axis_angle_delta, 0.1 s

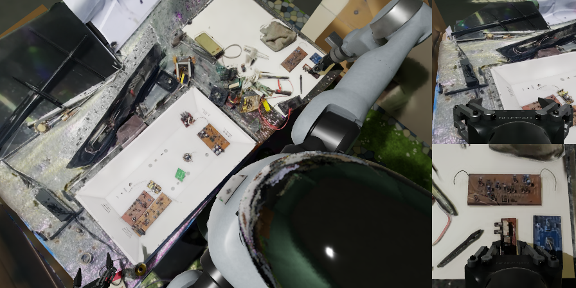R 120 -760 15, 25 -2 -97, -9 -100 0, 30. L 292 459 223, 74 -31 -60, -38 -93 1, 102. Camera 101 35 1076, 14 -17 -97, -78 -63 0

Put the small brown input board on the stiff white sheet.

right position: 0.0 -0.1 0.1; rotation: -0.98 -0.04 0.18 0.2; gripper: 2.6
